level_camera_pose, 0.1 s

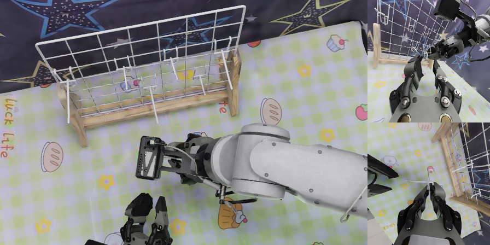R -19 873 230, -55 80 23, 13 -19 97, 3. L -55 864 149, 17 -25 95, 87 -42 -27, 23. Camera 1044, 0 95 33, 100 0 0
R495718307445580523513481597003 L486716287517475595587458473023

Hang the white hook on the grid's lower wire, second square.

R495717306443579523518485597000 L486716287517472594586458472023
